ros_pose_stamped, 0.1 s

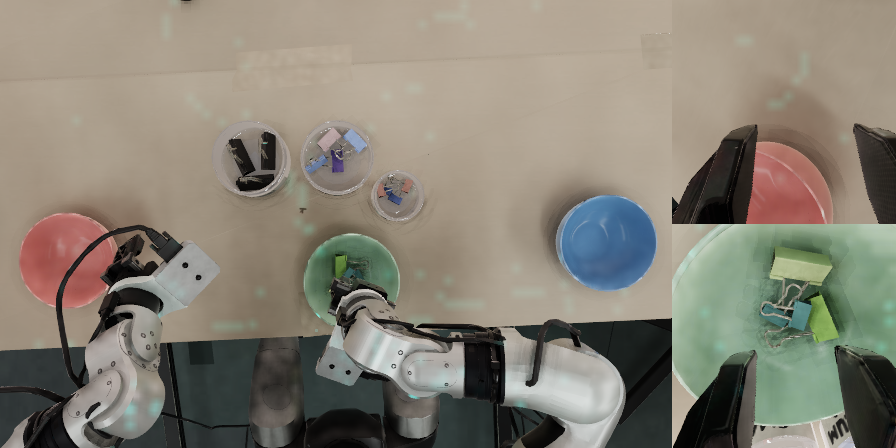R 236 -24 76, 12 6 -99, 42 90 11, 34. L 295 227 111, 47 15 -87, -74 -48 -48, 44. Camera 338 -4 722, -2 1 -100, -3 -100 -1
right_pose: {position: {x: 0.2364, y: -0.0237, z: 0.0760}, orientation: {x: 0.220, y: 0.973, z: 0.045, w: 0.053}}
right_gripper: {position: 0.0341}
left_pose: {position: {x: 0.2947, y: 0.2274, z: 0.1113}, orientation: {x: -0.843, y: 0.474, z: -0.174, w: 0.184}}
left_gripper: {position: 0.0440}

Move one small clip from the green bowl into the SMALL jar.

right_pose: {position: {x: 0.2392, y: -0.0228, z: 0.0707}, orientation: {x: 0.082, y: 0.994, z: 0.036, w: 0.058}}
right_gripper: {position: 0.0332}
left_pose: {position: {x: 0.2946, y: 0.2273, z: 0.1112}, orientation: {x: -0.843, y: 0.474, z: -0.175, w: 0.184}}
left_gripper: {position: 0.0449}
